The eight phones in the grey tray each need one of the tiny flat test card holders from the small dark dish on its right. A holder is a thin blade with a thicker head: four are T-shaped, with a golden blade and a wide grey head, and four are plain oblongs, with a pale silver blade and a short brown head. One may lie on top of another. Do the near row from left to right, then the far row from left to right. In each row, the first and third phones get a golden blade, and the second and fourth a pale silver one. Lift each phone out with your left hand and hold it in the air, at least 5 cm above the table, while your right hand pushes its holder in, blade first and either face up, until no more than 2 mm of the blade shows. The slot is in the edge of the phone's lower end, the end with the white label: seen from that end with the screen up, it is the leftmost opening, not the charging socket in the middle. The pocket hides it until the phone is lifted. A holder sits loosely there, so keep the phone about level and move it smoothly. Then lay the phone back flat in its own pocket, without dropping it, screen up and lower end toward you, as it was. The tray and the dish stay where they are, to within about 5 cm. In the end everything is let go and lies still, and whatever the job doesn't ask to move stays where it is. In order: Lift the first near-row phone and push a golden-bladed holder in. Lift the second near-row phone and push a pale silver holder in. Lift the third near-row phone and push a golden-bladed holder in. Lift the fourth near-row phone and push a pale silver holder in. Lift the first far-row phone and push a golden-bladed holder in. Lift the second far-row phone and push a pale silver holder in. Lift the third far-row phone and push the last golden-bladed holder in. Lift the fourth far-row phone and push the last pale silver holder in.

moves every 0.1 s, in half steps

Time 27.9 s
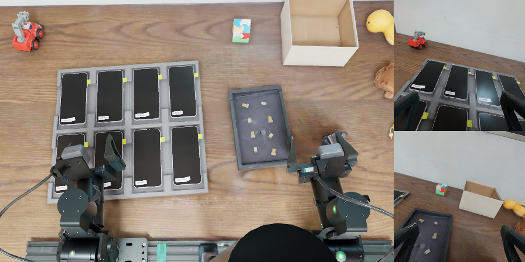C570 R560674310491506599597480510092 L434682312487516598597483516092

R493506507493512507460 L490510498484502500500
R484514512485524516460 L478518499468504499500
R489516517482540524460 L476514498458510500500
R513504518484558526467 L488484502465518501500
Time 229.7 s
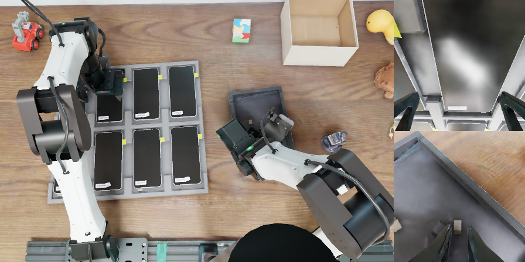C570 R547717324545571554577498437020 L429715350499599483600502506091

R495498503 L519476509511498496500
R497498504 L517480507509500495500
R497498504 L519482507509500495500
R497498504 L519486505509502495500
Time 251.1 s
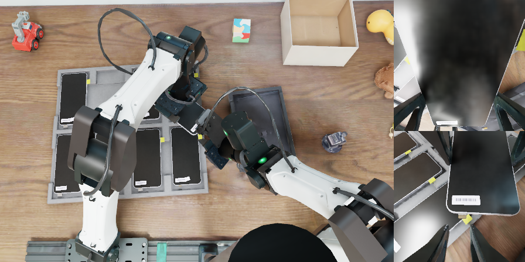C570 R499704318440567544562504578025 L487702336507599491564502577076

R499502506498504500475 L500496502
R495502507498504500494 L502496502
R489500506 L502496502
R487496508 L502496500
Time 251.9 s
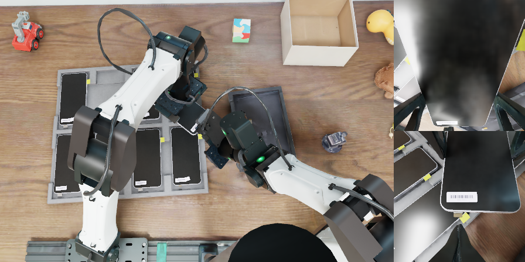C570 R500706319443569545564503577000 L487702336507599491564502577076

R480484513
R482484511
R483486507
R485486508
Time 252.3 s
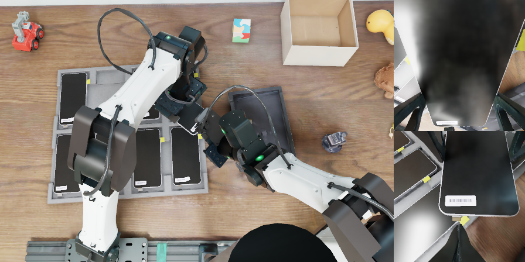C570 R499706319443569545564503577000 L487702336507599491564502577076

R485486508
R485486508
R487490504
R492496501
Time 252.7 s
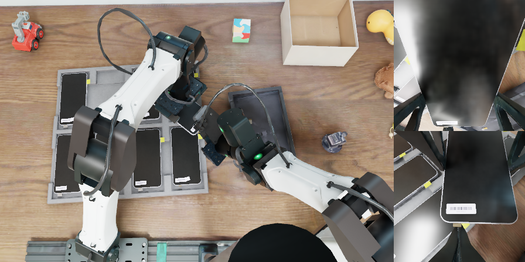C570 R498704320442568545564504577000 L487702336507599491564502577076

R496498499
R496496501
R498496502
hold
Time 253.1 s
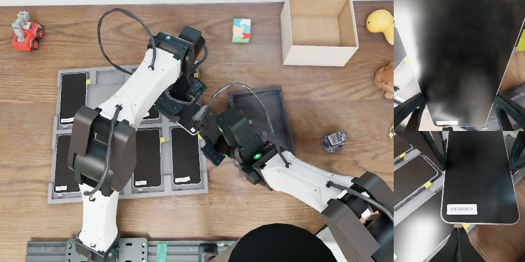C570 R497704320442568545564504576000 L487702336507599491564502577076

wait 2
R516494490498504500520 L479500507500508500490
R533490481496506499520 L457502514500518498490
R544484474490516497513 L430504520500528498490
R551482471484524496500 L416508522500536500490
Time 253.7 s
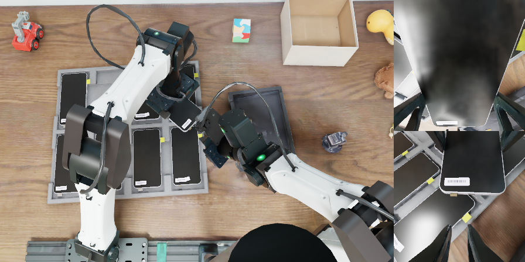C570 R500702317445571543567506574020 L481702339508599492568501573076

R552492476483528493500 L423510515498540500490
R551494483483530495500 L422514508498544502490
R550492489483532495500 L418516508498546502490
R546486493486532496500 L416520507495546503490
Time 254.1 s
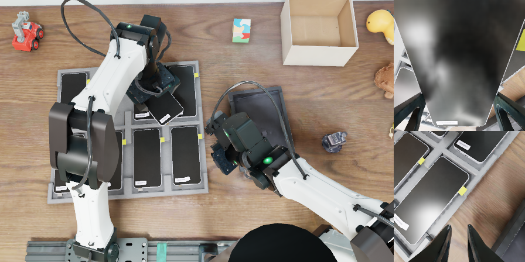C570 R507704312454579540575511565020 L470702343509599493578498562076

R546482503486534496500 L412522507495546503490
R551484508486536496500 L412524509493548505490
R551488510488534496500 L416526509493548505490
R551490508488534496500 L415528515493548503490
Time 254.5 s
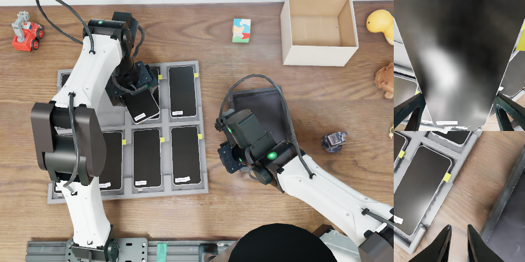C570 R514704311465587536586513550020 L455701346507599492590497544076

R553492508486534496500 L415534524495548503490
R551492510486532496500 L418538522493546503490
R551494510484534496500 L418548520491548505490
R554500506483534493500 L418554520491550503490
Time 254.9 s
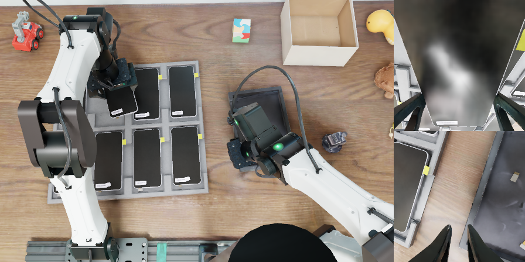C570 R521703312474591532593514535020 L441703350505600493597497526076

R550504506485530494500 L427554515491546503490
R556512502479534491500 L444566510490536502490
R564514502475538490500 L460574510491528503490
R570514503474542488500 L479576507492518501490
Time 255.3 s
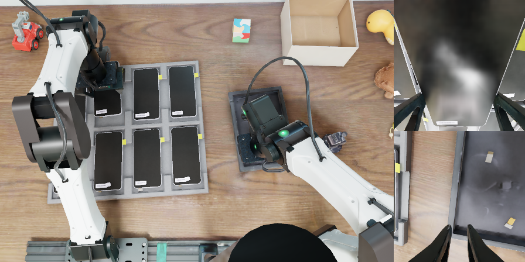C570 R530704312484596523598513516020 L433708352503600492599497511076

R571514501474544488500 L490574500492512501490
R567520500474544488500 L491562491490506500490
R561524499475540488500 L493556481486504502490
R549522497481532491500 L493554479484502502490
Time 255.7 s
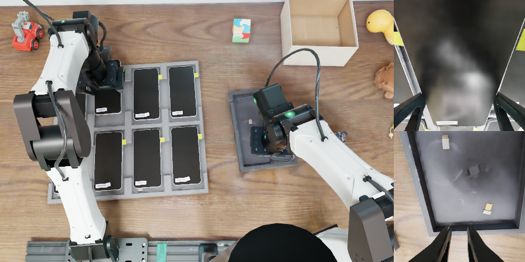C570 R539707312493599510600507494020 L433710354503600494600497508076

R541520496483526491500 L493552481484502502490
R535520495485522492500 L493552481484502502490
R531522495487520492500 L495550481486502500490
R529520494489518494500 L494540483488502500490
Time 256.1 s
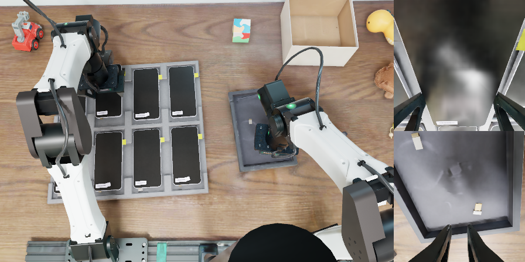C570 R542710312497600504599504484020 L432714353503599489600498507076

R528516492489516494500 L496524489492502501490
R527514494493512495500 L498510498
R525516494497508495500 L500502500
R526518492497506495500
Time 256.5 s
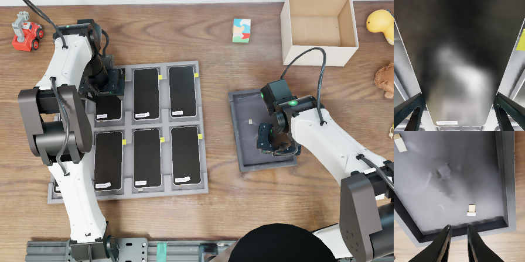C570 R544711312498600501598502479020 L432717352502599487600498506076

R522518489497504495500
R520518487495502495500
R519516483495502495500
R519516483494502497500
R519516483494502497500
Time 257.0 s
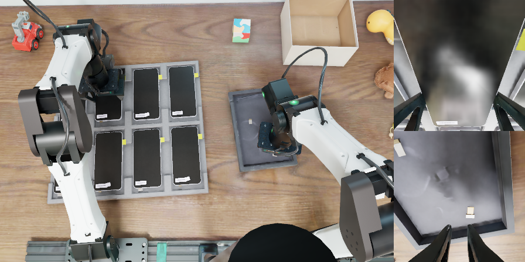C570 R545711313498600502598502478020 L432717352502599487600498506076

R519516483494502497500
R513514482494500497500
R508510487
R505506493
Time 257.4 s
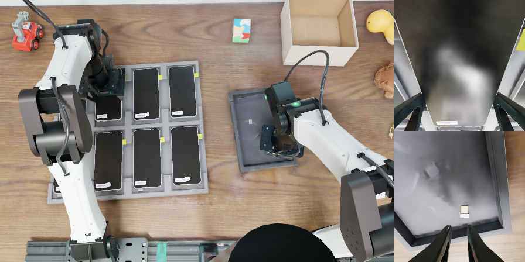C570 R547713311499600500597501477020 L432717352502599487600498506076

R505504497
hold
hold
hold
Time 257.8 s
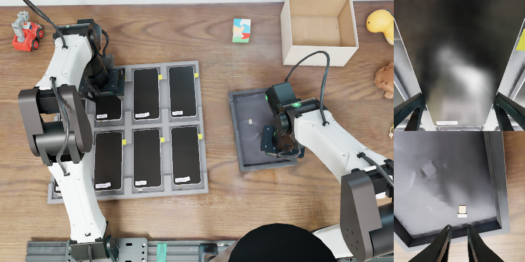C570 R547713311499600499597501478020 L432717352502599487600498506076

hold
L500504502
L500508502
L500512498
L500516498
L501518494
L501518492
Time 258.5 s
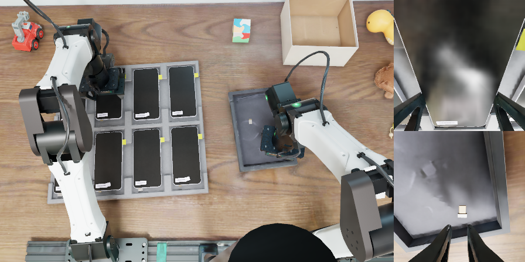C570 R547713311499600499597501478020 L432718353502599489600498506076

L502516488
L502514486
L500514486
L500514486
L502514486
L502514486
L500514486
